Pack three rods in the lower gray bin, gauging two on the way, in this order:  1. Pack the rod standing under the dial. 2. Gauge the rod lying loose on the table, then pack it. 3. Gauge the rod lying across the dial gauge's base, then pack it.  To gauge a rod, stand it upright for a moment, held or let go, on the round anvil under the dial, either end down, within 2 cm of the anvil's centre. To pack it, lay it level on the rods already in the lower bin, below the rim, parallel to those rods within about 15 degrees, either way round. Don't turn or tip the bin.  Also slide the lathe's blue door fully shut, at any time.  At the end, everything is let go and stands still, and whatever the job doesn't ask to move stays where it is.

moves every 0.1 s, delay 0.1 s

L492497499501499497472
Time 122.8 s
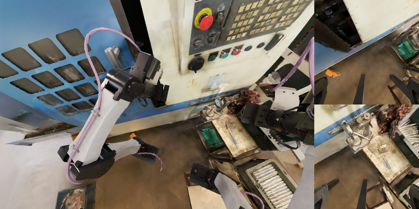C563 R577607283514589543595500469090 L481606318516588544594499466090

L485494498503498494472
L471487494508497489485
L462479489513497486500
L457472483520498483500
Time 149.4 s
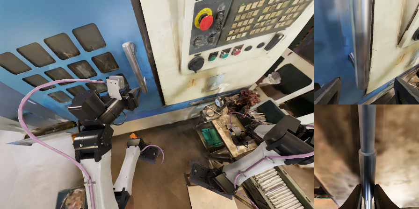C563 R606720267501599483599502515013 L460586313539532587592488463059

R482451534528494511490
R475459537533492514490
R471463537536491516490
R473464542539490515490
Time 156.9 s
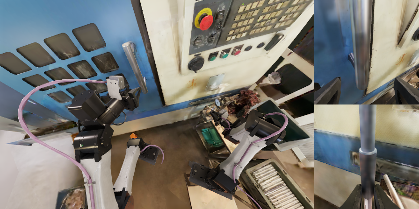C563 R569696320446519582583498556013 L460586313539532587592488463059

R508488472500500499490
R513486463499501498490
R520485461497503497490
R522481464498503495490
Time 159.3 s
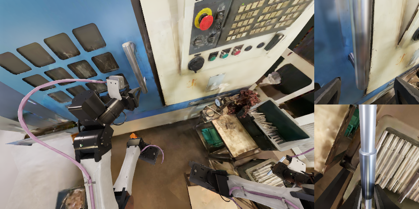C563 R632693228508599513573504432013 L460586313539532587592488463059

R526506428493524506490
R520507428493524506490
R514506436495521505490
R510504444495518504490
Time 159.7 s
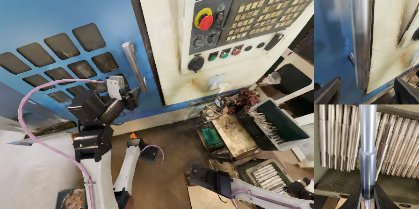C563 R638698204498600501554502416013 L460586313539532587592488463059

R508501461497514502490
R508499472499511500490
R509496485501507498490
R511495492502505496490
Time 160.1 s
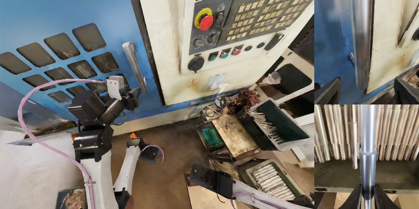C563 R637701191490599496543500410013 L460586313539532587592488463059

R513494496502504494490
R515495497502504493490
R516495497502504493490
R515495497502504493490
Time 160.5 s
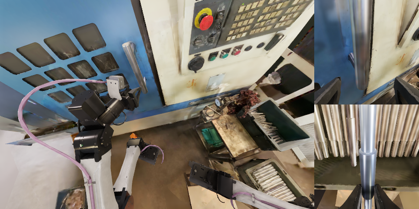C563 R636701190488599495542501409013 L460586313539532587592488463059

R515495497502503493490
R512496498502502494490
R509497500502501495490
R507497502502500497490
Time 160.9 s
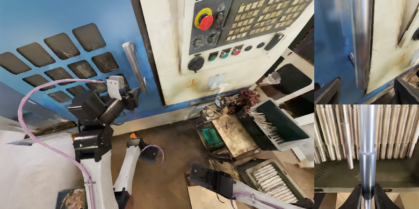C563 R638700189491600496540500408013 L460586313539532587592488463059

R505497502
R503497501
hold
hold
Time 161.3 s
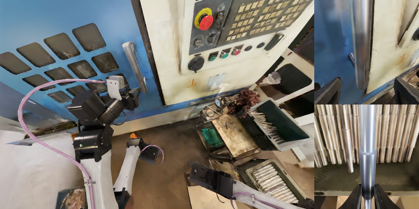C563 R640700189494600498539500408013 L460586313539532586592488463059

hold
R499508500498500502490
R499517500497500505490
R499531500496500508490
R497544500495500512490
R492549503496499512490
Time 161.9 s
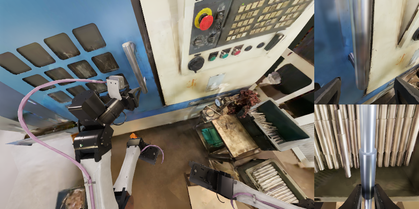C563 R642704189492600497538500408013 L460586313539532586592488463059

R490547504496499510490
R490536502497499506490
R495529499496499503490
R498523499497499501490
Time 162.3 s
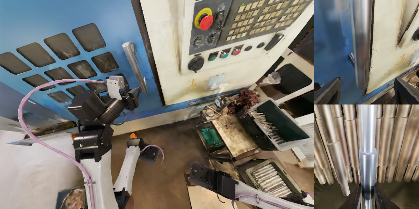C563 R640717190484599496539502408013 L460586313539532586592488463059

R498521499497499501490
R497516500497499502490
R496512500497499503490
R496509500497499503490
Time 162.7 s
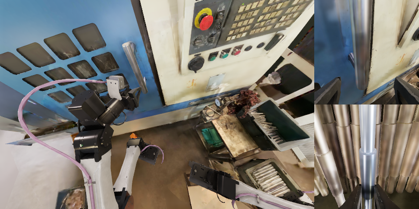C563 R641721189485599495538501408013 L460586313539532586592488463059

R495508500498499503490
R493508501498499503490
R493508502498499503490
R493507502498499503490
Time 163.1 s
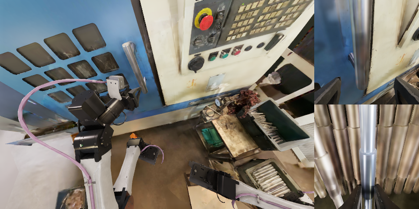C563 R641721189485599494539500408013 L460586313539532586592488463059

R494505502
R496503501
R497501500
R497501500
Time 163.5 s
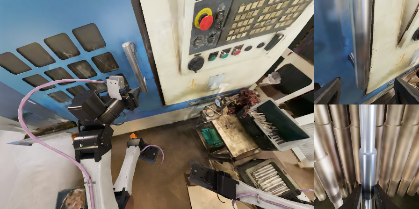C563 R640723189484598493539500408013 L460586313539532586592488463059

R497501500
R497501500
R498501500
hold
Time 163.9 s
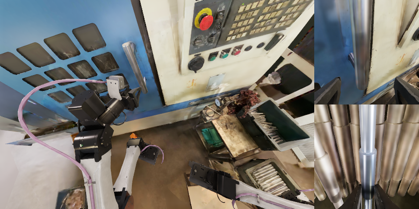C563 R640723189483598493539500408013 L460586313539532586592488463059

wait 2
R499500500501500500514
R500500500501500500513
R500500500500500500511
hold
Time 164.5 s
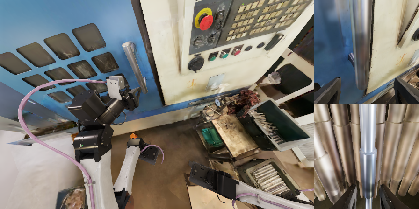C563 R640723190483598493539500408025 L460586313539532586592488463059

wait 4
R500491500
R500481500
R498462503
R499443506
R504430519501496497495
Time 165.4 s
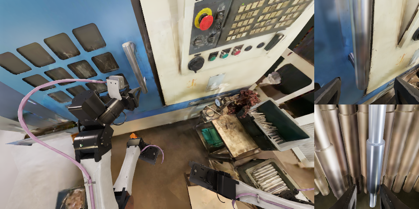C563 R637721190481598493539502408025 L460586313539532586592488463059

R508427532503492494495
R502442555506483494500
R495457571509477494500
R488468580511473494500
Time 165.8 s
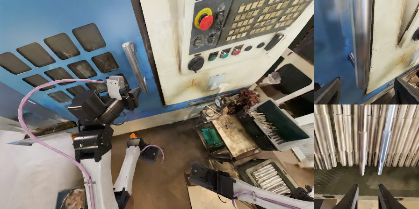C563 R638702200486599493548500412021 L460586313539532586592488463059

R487471581513471492500
R487471577514470489500
R486470575515469487500
R480471573516468487500
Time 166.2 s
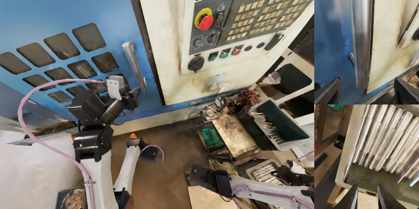C563 R629696225489599499572508431021 L460586313539532586592488463059

R474473573516467487500
R470478571517466487500
R469482570518465487500
R473488568519464487500
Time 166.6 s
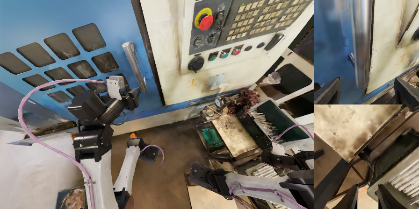C563 R616691246494599509592509461021 L460586313539532586592488463059

R476492566520463487500
R482496565521463486500
R484498564521463486500
R489501566522463485500
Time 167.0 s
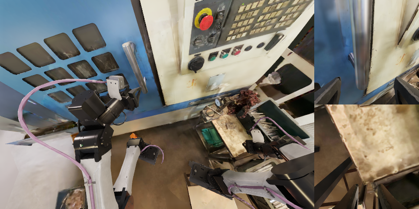C563 R604692264495597522600506498021 L460586313539532586592488463059

R490504567523462484500
R489511565522462485500
R486514563522462485500
R483513563522463485500
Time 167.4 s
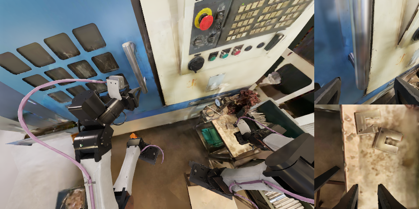C563 R598696282495593536594492534021 L460586313539532586592488463059

R481511563523464485500
R483507561520470488500
R488504558517475491500
R496500558514483494500
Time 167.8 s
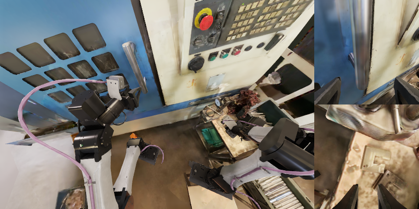C563 R589704296488588545576479561021 L460586313539532586592488463059

R500498558511489496500
R499497548508494499500
R498498538505496501500
R498497524503499502500
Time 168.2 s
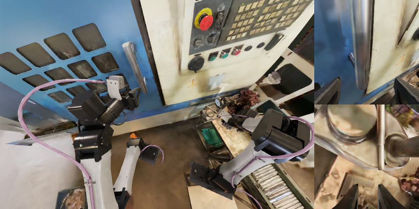C563 R589706311487586550567471568021 L460586313539532586592488463059

R499496514502500502500
R497496508
R498496506
R499495507503500501500
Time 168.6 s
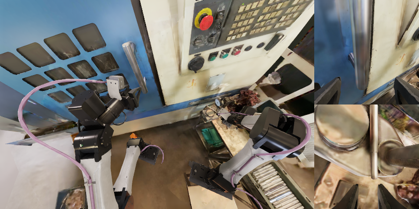C563 R589706314486585550567471568021 L460586313539532586592488463059

R499495508503499501500
R499495508503499501500
R499495507503499501500
R499497504
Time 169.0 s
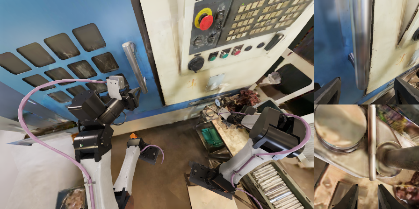C563 R588706315486585551567471568021 L460586313539532586592488463059

R499499502
hold
hold
hold
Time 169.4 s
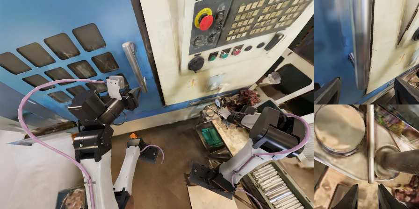C563 R588705315484584552567471568021 L460586313539532586592488463059

hold
hold
R499503505498500501500
R498506510496500503500
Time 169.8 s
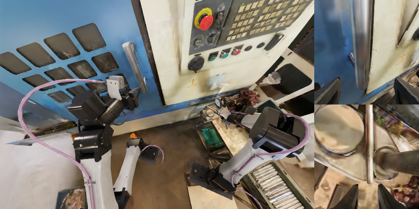C563 R588705316485584552567470568021 L460586313539532586592488463059

R497508511495500504500
R496510507494500504500
R495513500494501504500
R496514496495501503500
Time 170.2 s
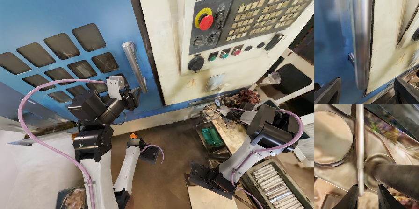C563 R588707321483584551567472569021 L460586313539532586592488463059

R498513495496501502500
R499511496497501501500
R500507498
R501505498
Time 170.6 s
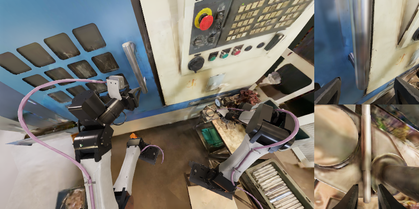C563 R587710320481585548568476569021 L460586313539532586592488463059

R501504499499500500492
R501504499499500499492
R501504499
R501503498
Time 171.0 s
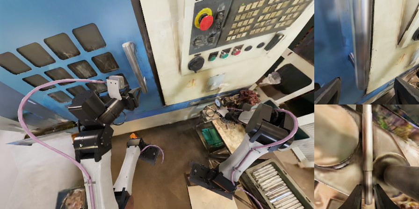C563 R587711320480585548568477569013 L460586313539532586592488463059

R501503498
R501503498
R501503498
R501502498
R501502498
R501502498
R500502498
R500502498
R500502498
R500502498
R500502498
R500502498499500500486
R500502498499500500486
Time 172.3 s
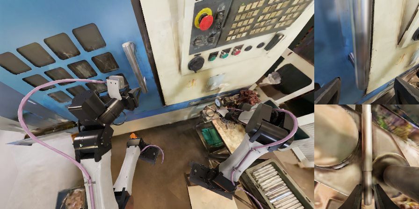C563 R587711320481585548568476569011 L460586313539532586592488463059

R500502499499500500492
R500501499500500500492
R501501499500500500492
R500493499501500499492
R500484498502500497492
R499479495508498496492
R499474494514496494492
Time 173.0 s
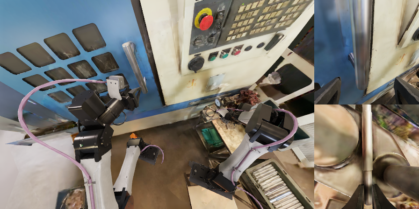C563 R587711320482586548568475569009 L460586313539532586592488463059

R499471492524492491492
R493470488531486491492
R479465486530481487492
R461461487526476483492
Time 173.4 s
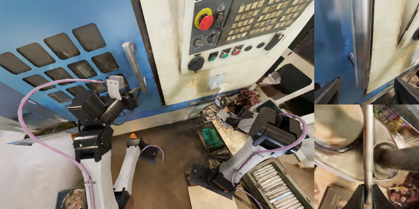C563 R590708315493578562563455564009 L460586313539532586592488463059

R446459493513475477492
R448459502503480471492
R466453511499487464492
R480451509498494460492
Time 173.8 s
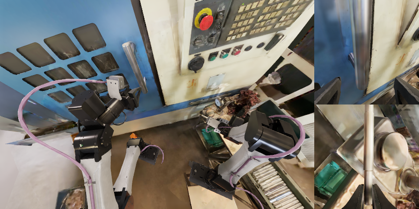C563 R570704306491579561537446575009 L460586313539532586592488463059

R489458499494499461492
R493467491490502462492
R498472491486503463492
R501473494485503463492
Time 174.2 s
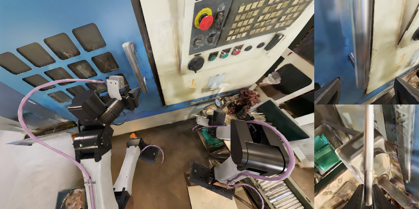C563 R561694306516582555507444583009 L460586313539532586592488463059

R503470503483503464492
R504465512483502465492
R503463518481501466492
R501468515478500467492
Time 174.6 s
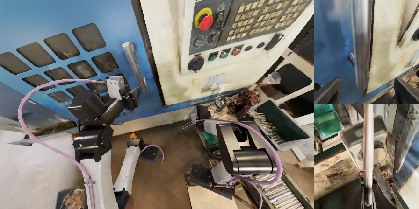C563 R556688310543581541486461591009 L460586313539532586592488463059

R500471508475500468492
R499470505475499469492
R501470500480499474492
R503471497485499479492
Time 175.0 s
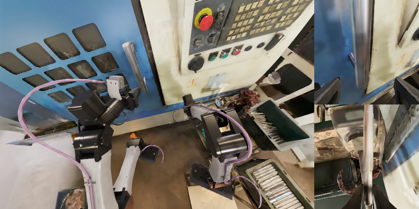C563 R552682319563572528474486595009 L460586313539532586592488463059

R508477491490500486492
R509482492495501490492
R508486494498502494492
R506487498501502496492
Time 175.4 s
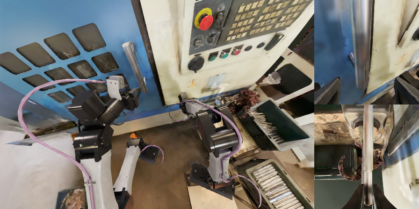C563 R552679318571567521471501596009 L460586313539532586592488463059

R504488500502501497492
R504488502503501497492
R503489502503501498492
R502490502
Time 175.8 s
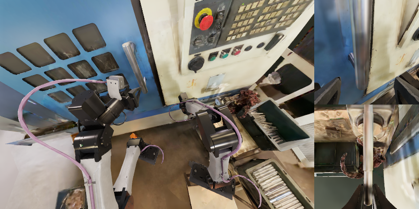C563 R553678317573565520472502596009 L460586313539532586592488463059

R501491502
R500492502
R500493503
R500494502
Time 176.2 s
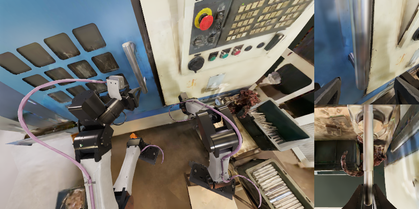C563 R553677317574564520472502596009 L460586313539532586592488463059

R500497502
hold
hold
hold
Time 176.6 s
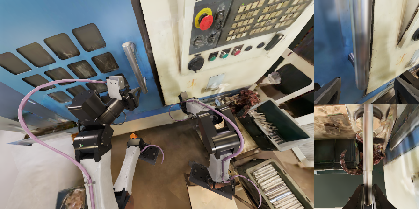C563 R553676317574564521472500596009 L460586313539532586592488463059

R505502501501501495492
R510503502502503490492
R518505503503505483492
R525510503503507479492
R529513501501505482492
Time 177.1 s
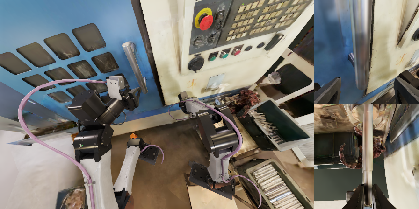C563 R555674319579557522475498597009 L460586313539532586592488463059

R531511500500504486492
R529508501501503491492
R524511500499501494492
R516517497496499496492
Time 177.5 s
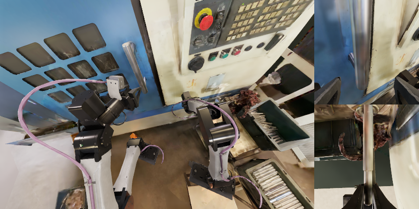C563 R563675321586546520480496598009 L460586313539532586592488463059

R511520496495498497492
R507520496495499497492
R505521495495499498492
R505520494495499498492
